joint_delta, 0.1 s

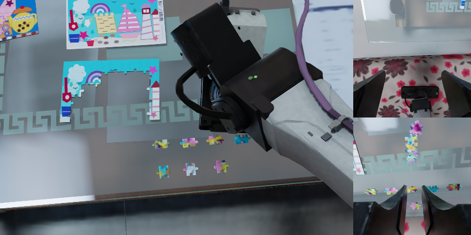R joints 31 113 86 -41 11 36, 378 -87 45, 41 2 -91, -10 -99 -7, 22. L joints 10 85 111 -87 6 9, 277 340 294, 50 -1 -87, -1 -100 1, 87. Camera 155 -28 704, 32 1 -95, -7 -100 -3

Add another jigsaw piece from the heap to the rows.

R495583637347578755499 L500500500500500500501
